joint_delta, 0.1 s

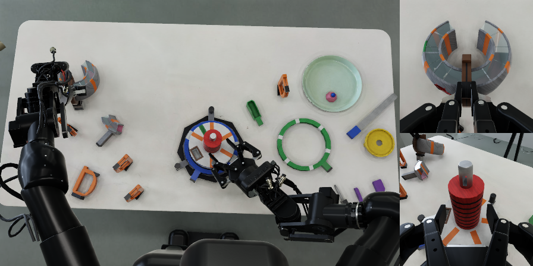R joints 58 -28 -17 107 -110 -17 -39, 357 -15 152, 66 62 -42, 68 -73 -2, 60. L joints -80 26 60 -29 24 -36 -9, 517 433 114, 39 6 -92, 13 -99 -1, 13. Camera 140 29 1358, 21 1 -98, 5 -100 0

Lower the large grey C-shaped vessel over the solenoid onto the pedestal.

R498500502500499502501501 L500501500499500502500487
